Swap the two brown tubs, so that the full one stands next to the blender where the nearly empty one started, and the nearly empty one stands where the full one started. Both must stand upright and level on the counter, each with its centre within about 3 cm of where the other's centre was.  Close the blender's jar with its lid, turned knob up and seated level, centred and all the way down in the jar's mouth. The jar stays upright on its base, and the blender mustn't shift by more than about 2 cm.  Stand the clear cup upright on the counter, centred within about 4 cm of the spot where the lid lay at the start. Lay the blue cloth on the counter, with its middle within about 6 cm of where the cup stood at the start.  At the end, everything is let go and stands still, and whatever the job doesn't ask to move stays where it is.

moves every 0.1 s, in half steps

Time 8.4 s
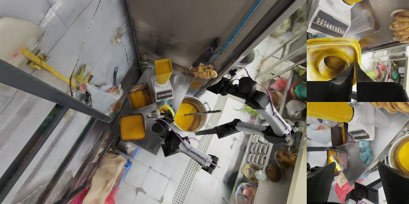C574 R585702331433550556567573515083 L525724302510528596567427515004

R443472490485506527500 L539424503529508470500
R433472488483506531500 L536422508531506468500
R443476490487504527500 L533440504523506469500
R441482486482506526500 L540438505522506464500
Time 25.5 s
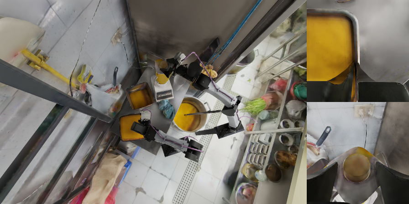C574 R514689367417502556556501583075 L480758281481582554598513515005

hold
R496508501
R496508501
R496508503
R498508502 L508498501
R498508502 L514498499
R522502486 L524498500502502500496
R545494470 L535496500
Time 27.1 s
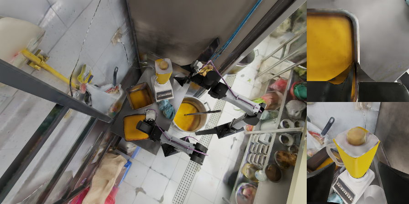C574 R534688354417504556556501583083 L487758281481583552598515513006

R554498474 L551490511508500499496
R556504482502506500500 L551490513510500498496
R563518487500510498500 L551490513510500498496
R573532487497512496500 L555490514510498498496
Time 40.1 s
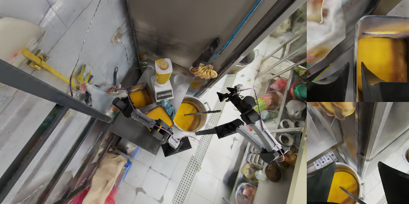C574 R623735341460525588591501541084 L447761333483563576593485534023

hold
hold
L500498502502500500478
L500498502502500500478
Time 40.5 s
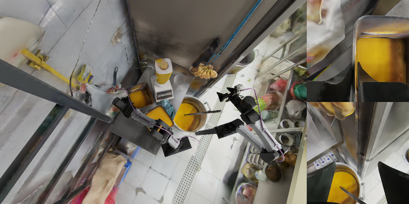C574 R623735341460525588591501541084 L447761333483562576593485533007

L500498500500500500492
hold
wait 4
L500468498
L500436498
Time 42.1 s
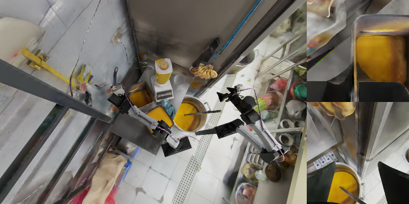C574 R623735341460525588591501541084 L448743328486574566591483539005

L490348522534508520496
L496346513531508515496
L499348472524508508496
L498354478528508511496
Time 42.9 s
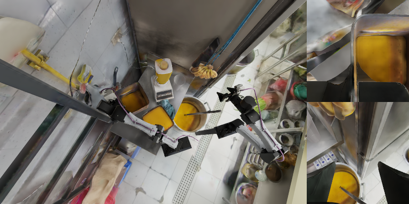C574 R623735341460525588591501541084 L438728313480572566588484545005

L512412455525510514496
L521396458527510515496
L518392444531508515496
L511398427529504515496
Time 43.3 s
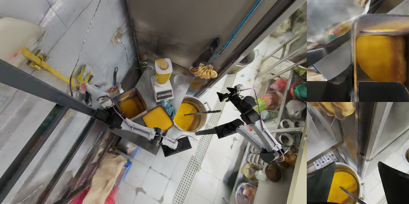C574 R623735341460525588591501541084 L435729302479573566587483547005

L517398446528506517496
L522394455526508520496
L525392457528510517496
L522392443529506515496
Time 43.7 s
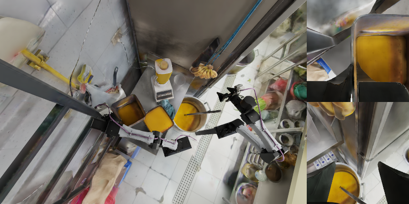C574 R623735341460525588591501541084 L433730293479573565587484546005

L513388447530500519496
L494392432530492521496
L488396409529484515496
L485402393528478511496
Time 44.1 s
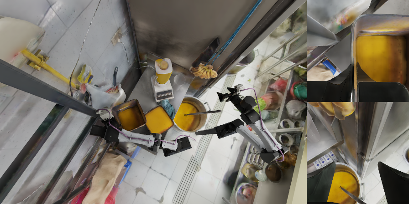C574 R623735341460525588591501541084 L434727283480571567590486541005

L482410410530474509496
L484450436524484512496
L501478473522498510496
L516486485524504508496
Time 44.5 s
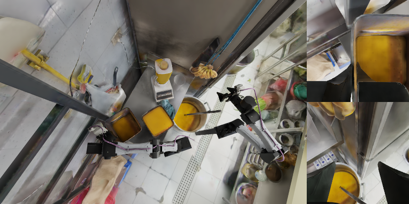C574 R623735341460525588591501541084 L427731266471571564583485554005

L529478493524504512496
L526466499524500522496
L530460511523500524496
L537466524524502520496
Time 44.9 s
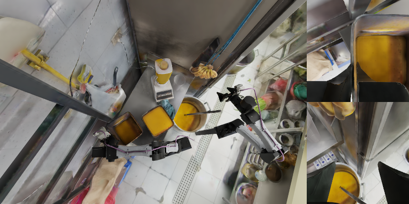C574 R623735341460525588591501541084 L428747261470571563581484557005

L533476527523500516496
L527478526523500516496
L523478524523500514496
L519470525523500514496
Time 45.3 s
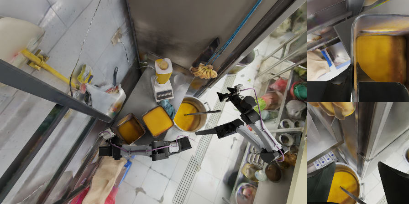C574 R623735341460525588591501541084 L432759261469571563580484558005

L512444524521500517496
L509444525521502515496
L508456523521502513496
L506466523520502511496
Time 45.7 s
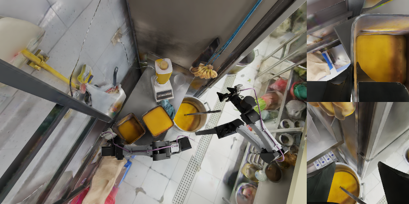C574 R623735341460525588591501541084 L432761262465568564580486558005

L508464521518504507496
L510472521515504505496
L510478521515504505496
L510484521515504505496
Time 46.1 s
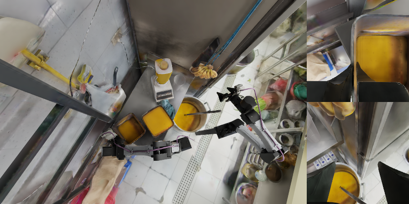C574 R623735341460525588591501541084 L432761262463567564580487559005

L510490521515506503496
L509494519515506503496
L509500519514506501496
L511504516512506500496
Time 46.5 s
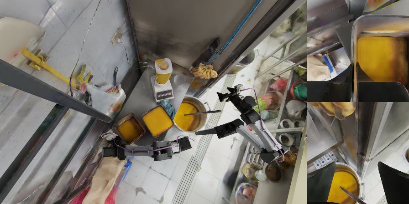C574 R623735341460525588591501541084 L431761262462565566580487559005

L511504516510506500496
L511504514510506498496
L511504514508506499496
L511504514508506499496
L511504514508506499496
L511504514508506499496
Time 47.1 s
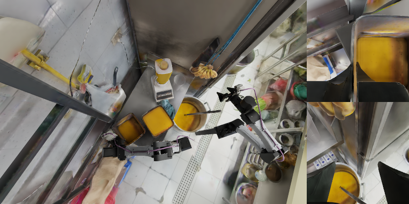C574 R623735341460525588591501541084 L431761262461564566580487559005

L511504514508506499496
L511504514508506499496
L515502518508504499496
L520502521508504497496
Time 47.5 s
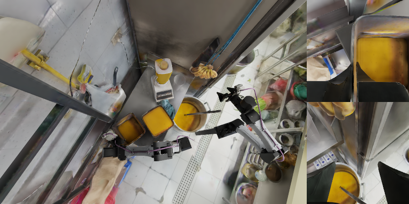C574 R623735341460525588591501541084 L431761262461563567580488559005

L520502521506504497496
L525502524505504495496
L529500527505506495496
L529500525505506495496
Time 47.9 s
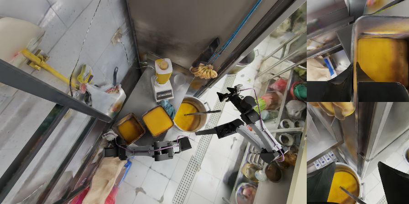C574 R623735341460525588591501541084 L431761262460562567580488559005

L527500526505506493496
L525500524505506493496
L523500524505506495496
L523500524505506495496
L523500524505506495496
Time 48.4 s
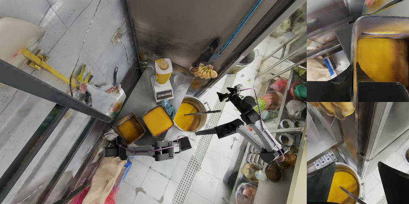C574 R623735341460525588591501541084 L432761263460562567580489559005

L520500523505506495496
L518500521505504495496
L515500518505504495496
L513500518505504495496
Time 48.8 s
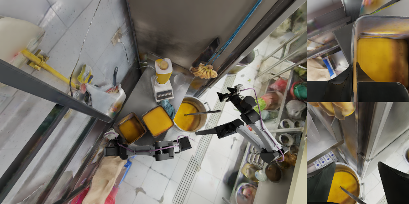C574 R623735341460525588591501541084 L433761263460562567581489558005

L511500514505502495496
L510500512505502495496
L510500512505502495496
L508500509503502495496
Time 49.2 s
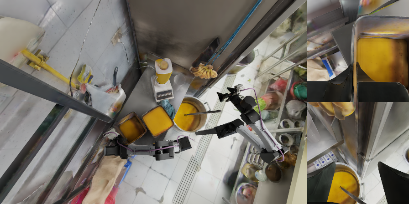C574 R623735341460525588591501541084 L434761264461562568581488557005

L505500507
L503498504
L500498502
hold
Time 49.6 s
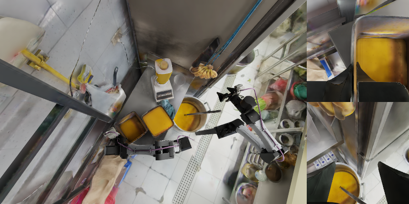C574 R623735341460525588591501541084 L435761265463562569582486556005

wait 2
L498500498502498500534
L498498498502498500534
L491500496499500504523
L478498482492500514500
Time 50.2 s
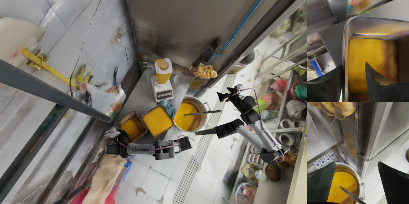C574 R623735341460525588591501541084 L438761268467561572580477556038

L478498480490500514500
L480500479490500512500
L486468476492498510500
L490436477491498508500
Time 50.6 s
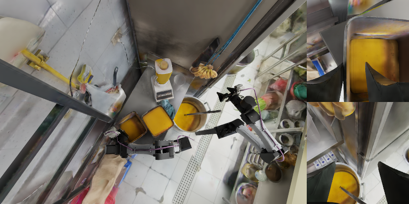C574 R623735341460525588591501541084 L438760268467562572581479555038

L492402477494498509500
L487378474494498513500
L514388477492500514500
L541402480489500516500
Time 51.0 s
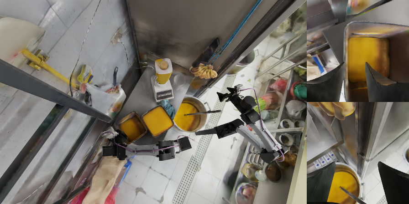C574 R623735341460525588591501541084 L439750266469564571580477556038

L544426484488500514500
L556450486486500513511
L573482487483500505511
L590498490480502500506
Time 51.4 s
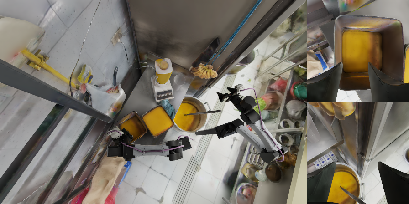C574 R623735341460525588591501541084 L449742264468567567581482556049

L590498490478502502507
L590496494478504504507
L593498496478504502500
L592500494478502502507
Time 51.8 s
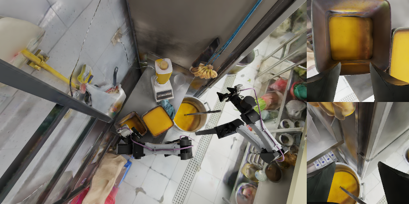C574 R623735341460525588591501541084 L462743264470572562581485556056

L590502494478502502507
L590504494480502500500
L590504494480502500507
L592506492480502500507
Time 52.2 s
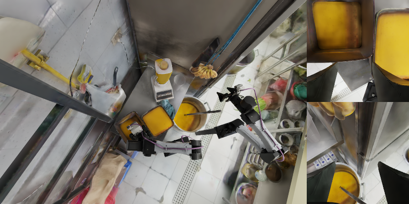C574 R623735341460525588591501541084 L477744265473578556583489555065

L592508492480500500500
L590508492479498498507
L590510492479498498507
L590510490479496496500
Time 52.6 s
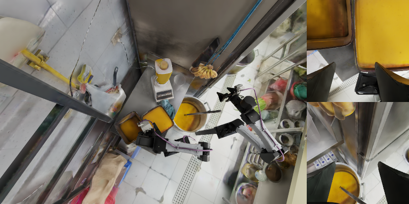C574 R623735341460525588591501541084 L494745265477584550585493552075

L589510488479494496507
L583510487479494498507
L574512485481492497500
L558510484484490499500
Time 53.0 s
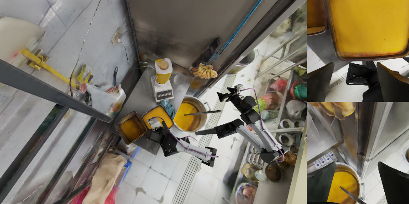C574 R623735341460525588591501541084 L508746266479588543586496550082

L546510484486490499505
L540510485487490498505
L536508485489490498500
L530506486490490500500
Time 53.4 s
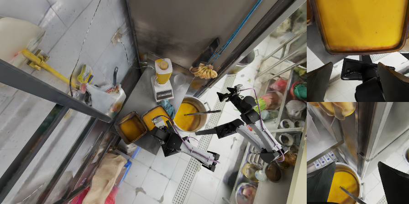C574 R623735341460525588591501541084 L514747265480590539586497551087

L524506488492492499500
L522508486492492499500
L520508486492492501500
L520506488492494501500
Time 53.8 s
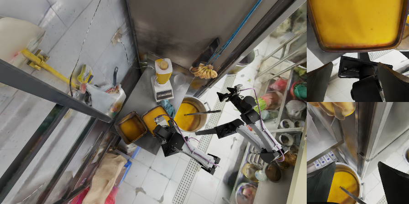C574 R623735341460525588591501541084 L518747265481591537586497551087

L518506487492492501500
L512506486494492501500
L508506486494492501500
L504504487494494503500
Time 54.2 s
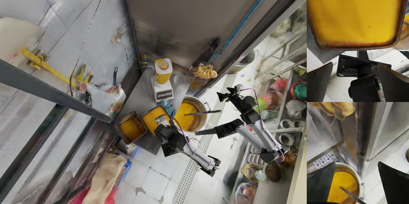C574 R623735341460525588591501541084 L519747265480591536586498552087

L504504487494494503500
L504504487496494503500
L504504487496496503500
L503502491
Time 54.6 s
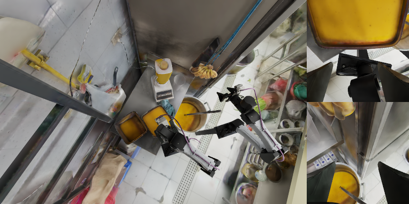C574 R623735341460525588591501541084 L520748264479591535585499553087

L501500494
hold
hold
hold
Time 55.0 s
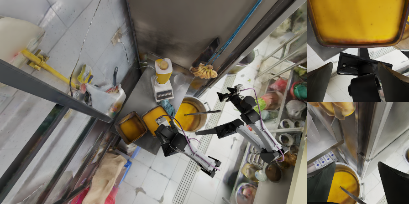C574 R623735341460525588591501541084 L520747264478591534584500554087

hold
L503522508509498504500
L509542517518494511500
L510556521520494511500
L507558517518494509500
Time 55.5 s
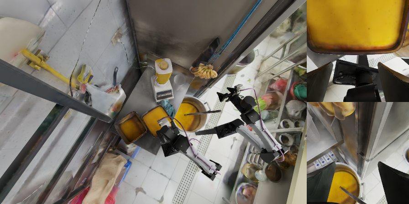C574 R623735341460525588591501541084 L521755266472587542584501554087

L500562512511494502500
L498562511504496499500
L494538511
L494514511
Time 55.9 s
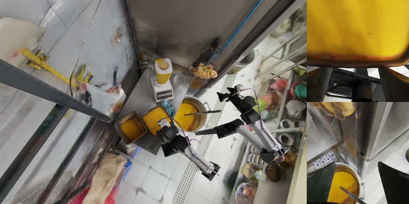C574 R623735341460525588591501541084 L521764267472586543583499556087

L488498514
L489498516
L484498523502496502500
L479496528502494502500
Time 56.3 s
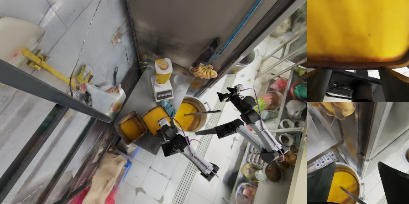C574 R623735341460525588591501541084 L521765267473587542583500555087

L472494537505494503500
L467492544507496503500
L463490553507496505500
L460488558507496505500
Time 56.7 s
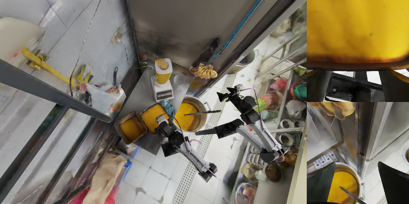C574 R623735341460525588591501541084 L518766272473588540582500557087

L455484567507496505500
L450480572509496504500
L447476579511496506500
L445472581512496508500
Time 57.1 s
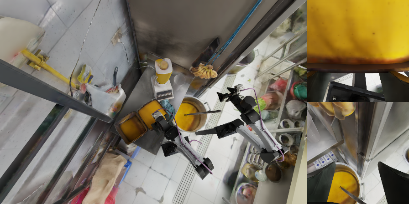C574 R623735341460525588591501541084 L513768280473589538581500558087

L446470583512496508500
L442468584512494508500
L440468586514494510500
L439468588514494510500
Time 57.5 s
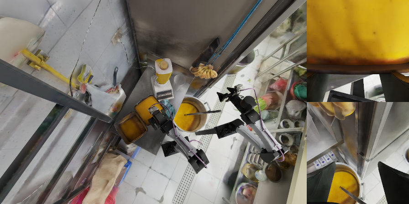C574 R623735341460525588591501541084 L507769289474589536580499560087

L439466588514494510500
L437466589512494510500
L435464589512494510500
L435466589512494510500
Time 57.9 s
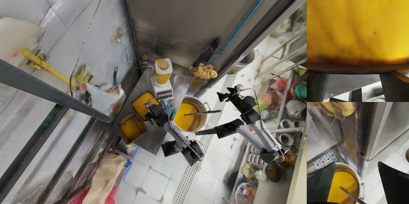C574 R623735341460525588591501541084 L501769298473590535579499562087

L433466589514496512500
L431466590514496512500
L444468571512496512500
L447468568512496510500
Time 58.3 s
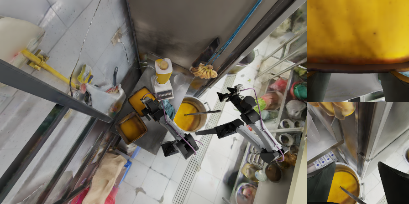C574 R623735341460525588591501541084 L495768306472589535577499563087

L450470564512496510500
L447470566512496510500
L454472559512496512500
L455472555512498512500
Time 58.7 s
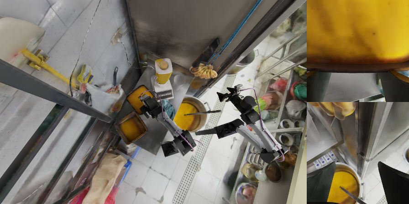C574 R623735341460525588591501541084 L492767310472589535577499564087

L457472552512498510500
L457474552512498510500
L457474552512498510500
L456474551512498510500
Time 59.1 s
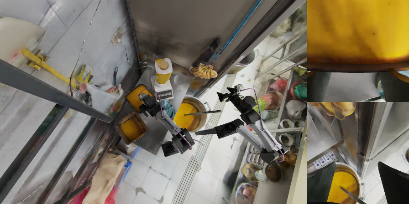C574 R623735341460525588591501541084 L490767313471589535576499565087

L456474551510498510500
L458474550510498510500
L461476544510498510500
L464476539512498510500
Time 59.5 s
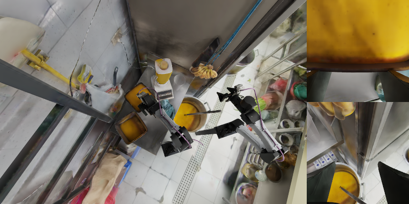C574 R623735341460525588591501541084 L489767315471589535576499565087

L468476536510498510500
L468476536510498510500
L468476536510498510500
L468476534510498510500
L468476534510498510500
L468476534510500510500
L488476512510498510500
L508474490510498510500
L512474486510498510500
L524442475507500507500
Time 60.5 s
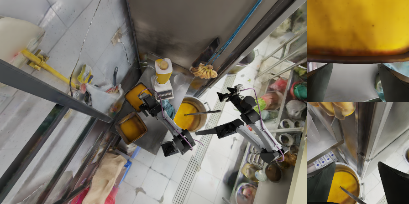C574 R623735341460525588591501541084 L490765313469588537576499566087

L527414471507502505500
L542406497511516506495
L547400536522528510495
L554418561524540510492
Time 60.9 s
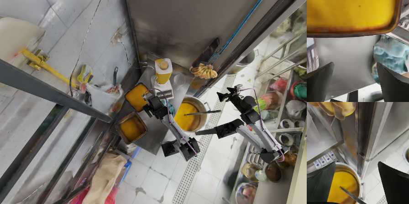C574 R623735341460525588591501541084 L499754311470586541580499560081

L558438563524548508494
L560450562523552506492
L561452566525554506495
L564452564525554506492
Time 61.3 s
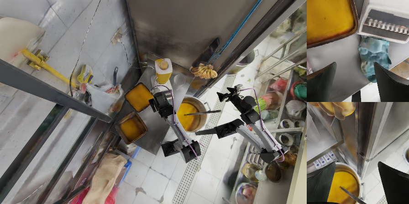C574 R623735341460525588591501541084 L508750319480582554592496539072

L566454561523554506495
L566454561523554506492
L564452562525556506495
L564448564527556505492
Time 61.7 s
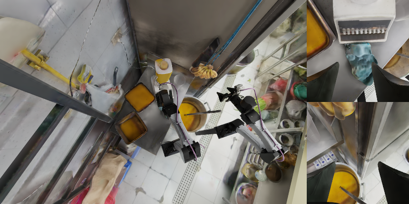C574 R623735341460525588591501541084 L517747325492578563598495518063

L564448564527556505495
L567448565527558503492
L569452565525558504495
L569458567523558504492
